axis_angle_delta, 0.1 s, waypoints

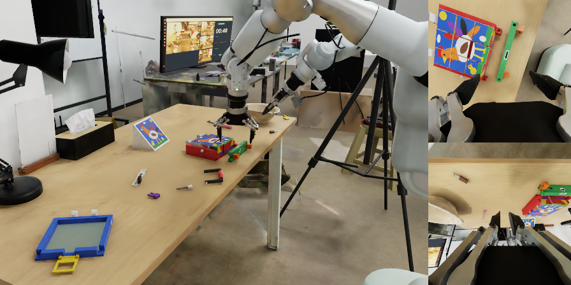R 520 -221 119, 64 5 -76, -2 100 5, 21. L 550 18 60, 9 -16 -98, -96 -29 -4, 97. Camera 121 1120 484, 40 -86 -33, -91 -42 0

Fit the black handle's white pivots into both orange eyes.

right position: 0.5 -3.8 2.2; rotation: 0.86 0.50 0.08 1.1; gripper: 2.2
left position: -0.1 1.1 0.3; rotation: 0.15 -0.16 0.98 6.1; gripper: 9.8
